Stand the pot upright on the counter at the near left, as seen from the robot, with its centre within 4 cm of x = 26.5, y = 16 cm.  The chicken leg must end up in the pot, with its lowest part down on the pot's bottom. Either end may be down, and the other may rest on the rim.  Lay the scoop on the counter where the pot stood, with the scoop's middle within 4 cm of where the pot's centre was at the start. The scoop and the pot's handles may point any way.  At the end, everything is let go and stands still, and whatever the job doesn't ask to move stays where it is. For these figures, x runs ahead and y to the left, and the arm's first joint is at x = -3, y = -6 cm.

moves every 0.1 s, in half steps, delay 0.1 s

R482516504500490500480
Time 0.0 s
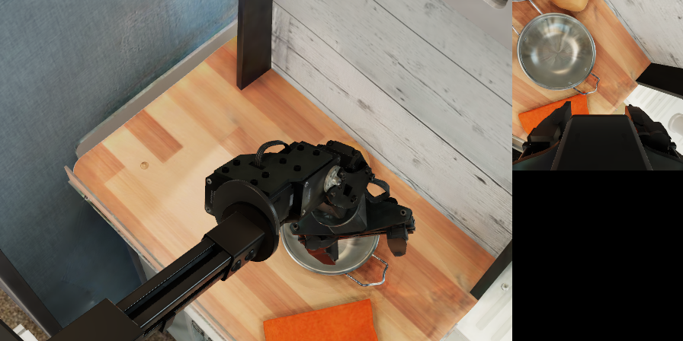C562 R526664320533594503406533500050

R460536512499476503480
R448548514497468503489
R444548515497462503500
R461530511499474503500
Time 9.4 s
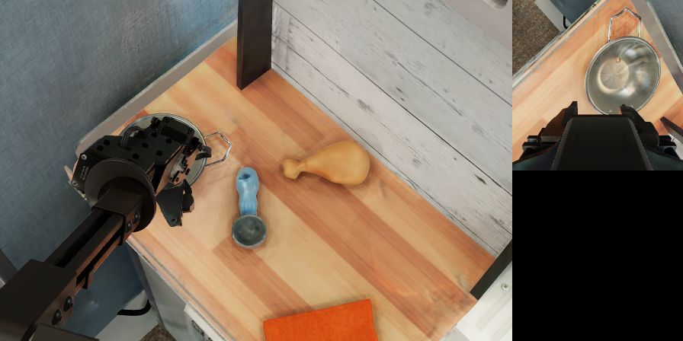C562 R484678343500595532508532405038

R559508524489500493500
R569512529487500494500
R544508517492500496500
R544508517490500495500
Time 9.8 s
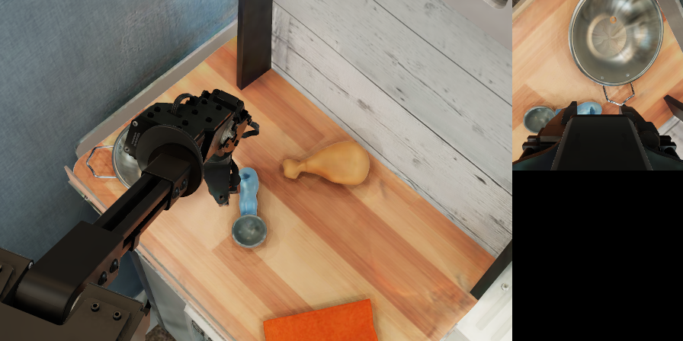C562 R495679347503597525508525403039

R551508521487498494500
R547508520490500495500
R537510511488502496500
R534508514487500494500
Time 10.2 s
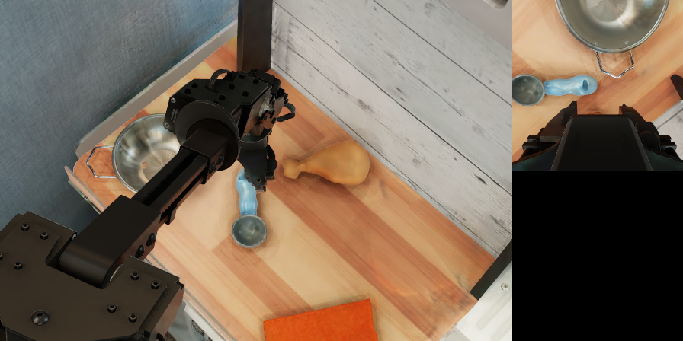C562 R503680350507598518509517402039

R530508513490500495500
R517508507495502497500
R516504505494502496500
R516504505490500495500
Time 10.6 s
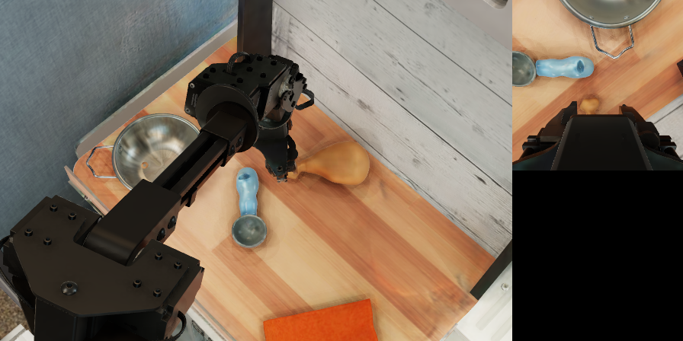C562 R508681352510599512510511401039

R515506508490500497500
R513506506492500496500
R512510504492500494500
R510512503492500494500
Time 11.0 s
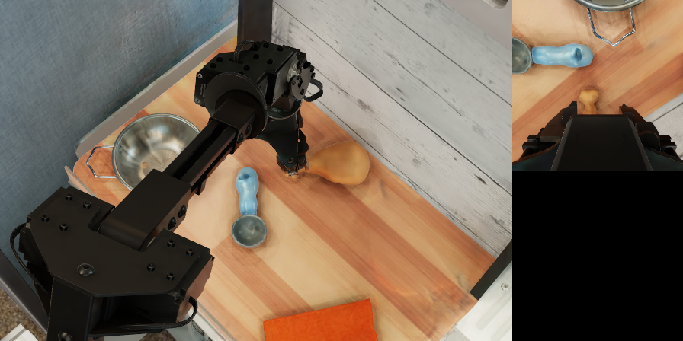C562 R511681353513599506510505401039

R505512503492500496500
R501508502
hold
hold
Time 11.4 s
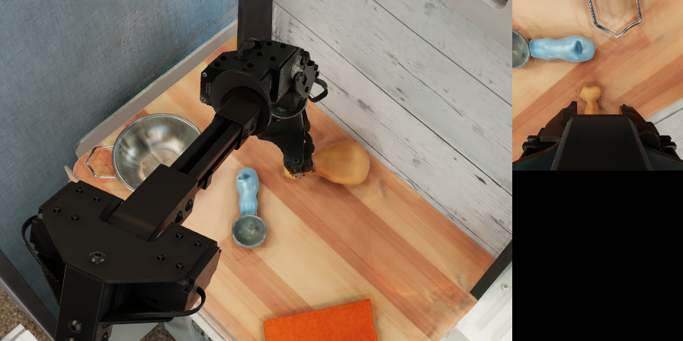C562 R513683353515599502509500400039

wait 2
R506520500
R512542498
R510546499
R508540497
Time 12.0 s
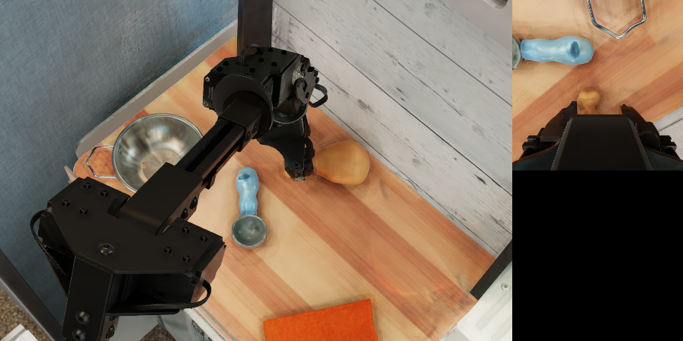C562 R513688353515599501510500400039

R505520496498500501461
R503508497500500500461
R502502499500500500476
R502500499500500500478
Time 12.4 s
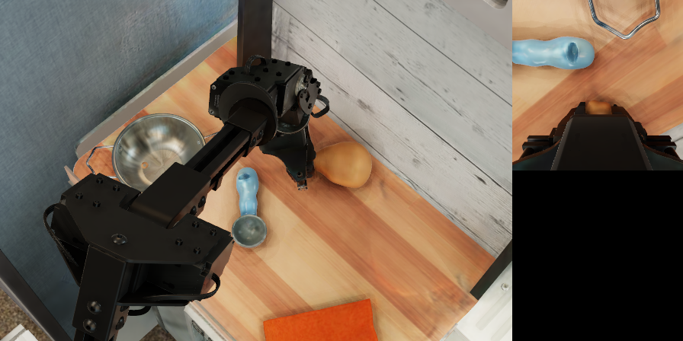C562 R514691353515599501509499400022

R503502497500500500478
R501502497500500500478
R498482494
R493464492
R490440491
R491420492
R493446498
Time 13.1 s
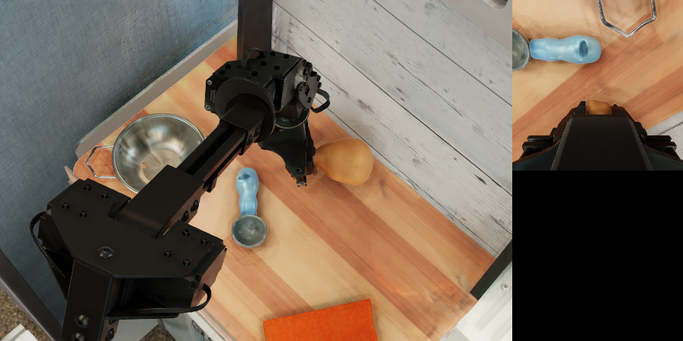C562 R513684351515599500508498400022

R496480501
R494496502
R494498502
R496498499
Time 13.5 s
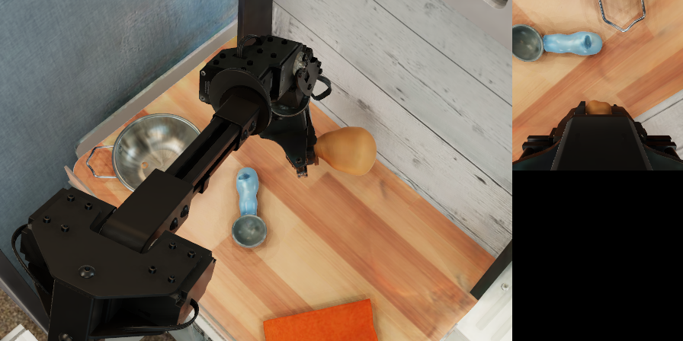C562 R513679351516599501508500400022

R496500499
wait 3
R470496504503508508490
R441494507507514515490
R425492509508516518490
R418490513508516518490
R426490512508514516490
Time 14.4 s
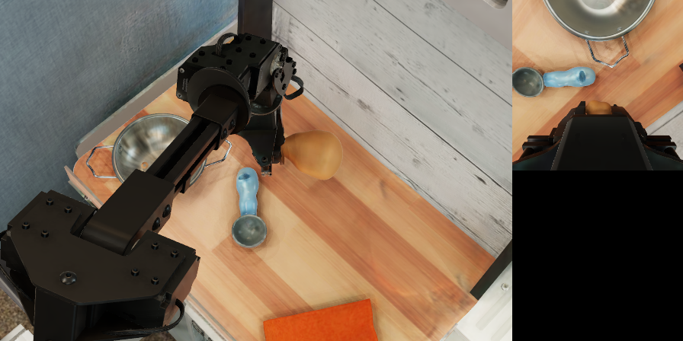C562 R503679352506600503498503400022

R427492510506514517490
R424490511506516519490
R428492512506514517490
R427492510505516520490
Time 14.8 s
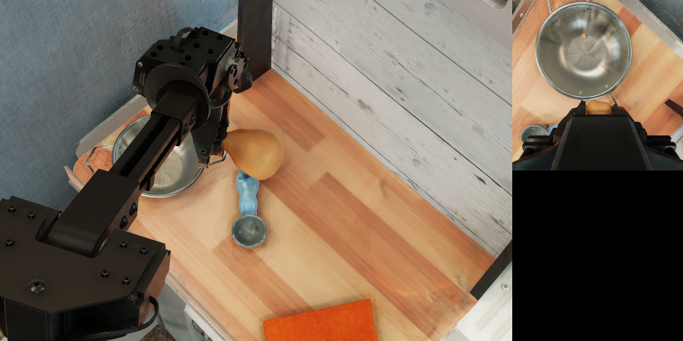C562 R489678354493600506486505401022

R424492511506520523490
R446494508506514517490
R449500507504514518490
R442506509504522524490
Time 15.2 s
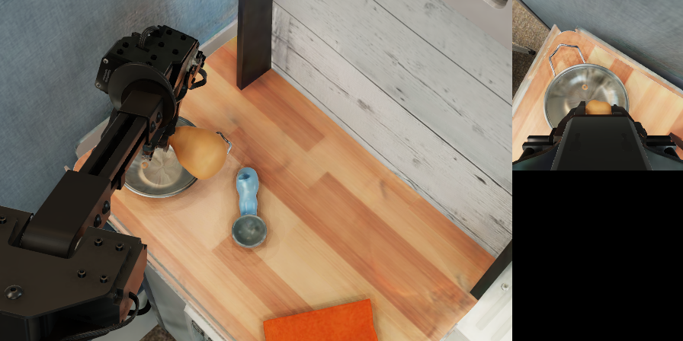C562 R476677356480597511473505404022

R454518507503522527490
R473532503501522527490
R492530503501514516490
R499528498
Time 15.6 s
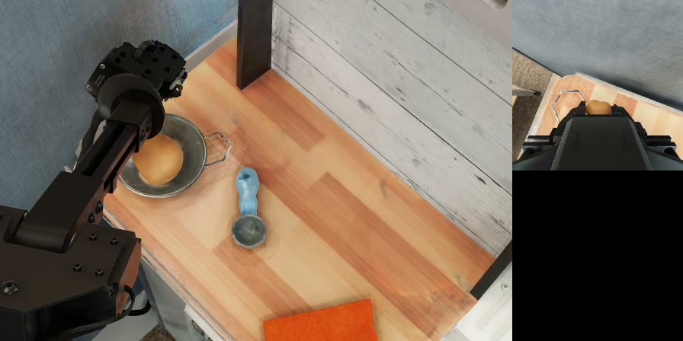C562 R467679357465592517459501409022

R504514499500502500514
R503506501500502500509
R503504501500502500507
R503504501
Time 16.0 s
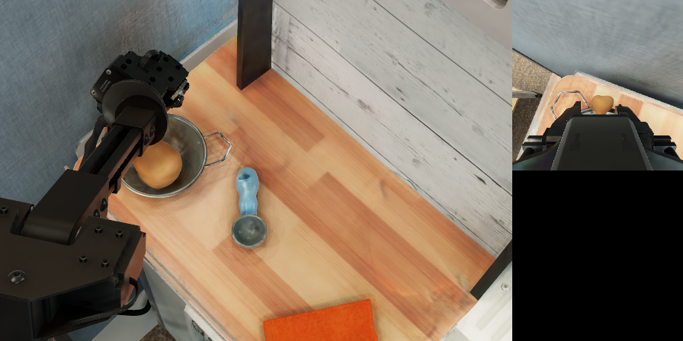C562 R466682357464592516459500409031

R503504501
R503504501
R506488500
R506472498
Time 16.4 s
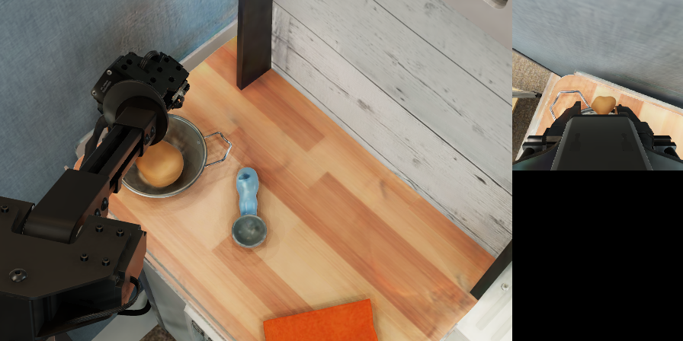C562 R467682357464592516459500409031

R508450499
R508430497
R509448501
R507478502
